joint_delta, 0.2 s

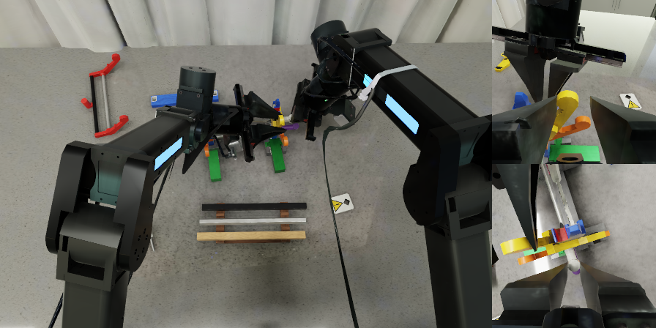R joints 10 149 125 -57 -18 116, 514 -103 104, 8 35 -93, 97 -26 -1, 14. L joints -17 145 97 2 63 -141, 474 -62 154, 3 -94 -34, -100 -5 6, 32. Camera 148 36 761, 37 -4 -93, -9 -100 0

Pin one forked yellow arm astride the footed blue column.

R500499498502500501486 L500500500500500500501
